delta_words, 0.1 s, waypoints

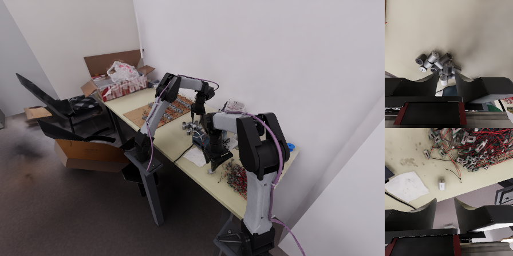R 87 574 498, 16 99 5, 40 -2 -92, 48. L 25 599 899, -16 98 15, 99 16 1, 44. Camera 647, 0 59 81, 100 0 0

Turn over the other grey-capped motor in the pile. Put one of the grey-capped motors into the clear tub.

R right 0 tipaway 0 close 1 L right 1 up 3 tipright 1
